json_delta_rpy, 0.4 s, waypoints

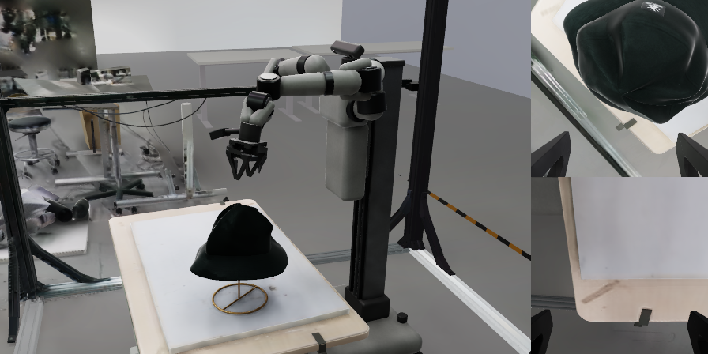R 306 -180 193, 2 0 -100, 100 0 2, 89. L 501 402 402, 20 8 -98, -69 -70 -20, 69. Camera 906 1706 891, -32 -88 -34, -94 34 0

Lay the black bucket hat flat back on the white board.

{"left": {"position": {"x": 12.8, "y": 12.8, "z": -85.0}, "rotation": {"roll": -0.1, "pitch": 0.1, "yaw": 0.1}, "grip": 0.78}}
